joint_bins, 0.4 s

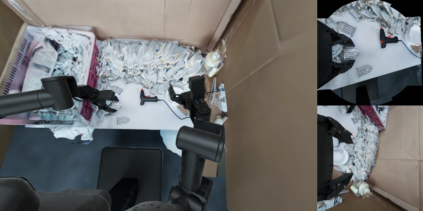R joints 4 -20 -20 -139 -2 76 37, 476 -336 213, 79 21 -58, 27 -96 2, 108. L joints -65 37 -92 -103 26 49 -36, 394 35 16, -2 -37 -93, -100 5 0, 57. Camera 200 -234 802, 26 1 -97, 6 -100 0

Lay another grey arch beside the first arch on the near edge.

128 128 128 128 128 128 128 255 129 128 128 129 128 127 129 15
